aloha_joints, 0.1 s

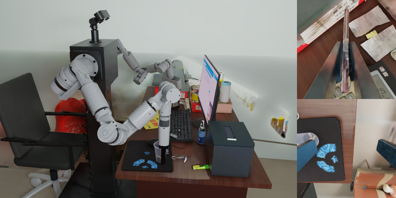R joints -49 57 78 -100 47 131 21, 409 -416 105, 0 2 -100, 1 -100 -2, 94. L joints -117 -62 133 -110 -13 118 -93, 450 546 67, 18 42 -89, 82 -57 -11, 8. Camera 446 -1434 743, -10 93 -34, 99 10 0
[-2.047, -1.084, 2.328, -1.915, -0.226, 2.067, -1.618, 0.08, -0.855, 0.996, 1.355, -1.745, 0.817, 2.282, 0.363, 1.00]

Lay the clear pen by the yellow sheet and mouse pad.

[-2.062, -1.098, 2.336, -1.930, -0.243, 2.085, -1.594, 0.00, -0.861, 0.992, 1.357, -1.746, 0.818, 2.279, 0.361, 1.00]
